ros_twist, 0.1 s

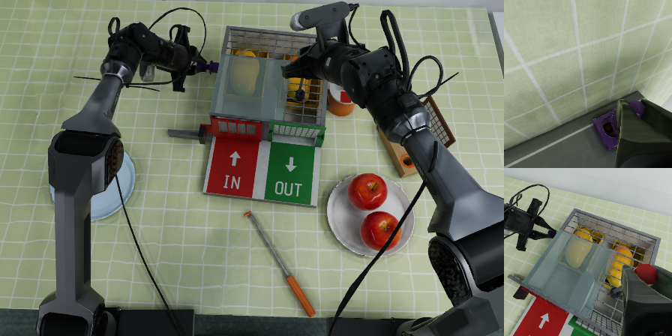R 469 -84 247, 67 28 -69, 36 -93 -2, 18. L 586 148 47, 37 -47 -81, 89 -7 45, 14. Camera -6 0 850, 38 2 -92, 4 -100 0

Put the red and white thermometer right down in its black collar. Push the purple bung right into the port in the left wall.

right_twist: {linear: {x: -0.003, y: -0.004, z: -0.015}, angular: {x: -0.02, y: 0.01, z: -0.02}}
right_gripper: {position: 0.002}
left_twist: {linear: {x: 0.000, y: 0.000, z: 0.000}, angular: {x: 0.02, y: -0.02, z: -0.01}}
left_gripper: {position: 0.000}
